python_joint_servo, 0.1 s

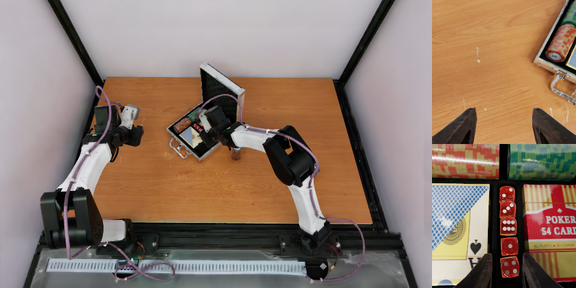R joints 40 125 84 -7 0 -5, 428 52 39, 51 42 -75, 69 -73 6, 23. L joints 5 76 52 -23 12 16, 367 301 153, 68 -15 -72, -25 -97 -4, 46. Camera -178 1 952, 52 1 -85, 0 -100 -1
right.servo_j([0.703, 2.184, 1.469, -0.131, 0.002, -0.089])
right.gripper.move(0.023)
left.servo_j([0.093, 1.330, 0.900, -0.406, 0.203, 0.280])
left.gripper.move(0.046)

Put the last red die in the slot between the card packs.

right.servo_j([0.702, 2.085, 1.469, -0.234, -0.012, -0.089])
right.gripper.move(0.031)
left.servo_j([0.010, 1.298, 0.875, -0.432, 0.141, 0.379])
left.gripper.move(0.051)
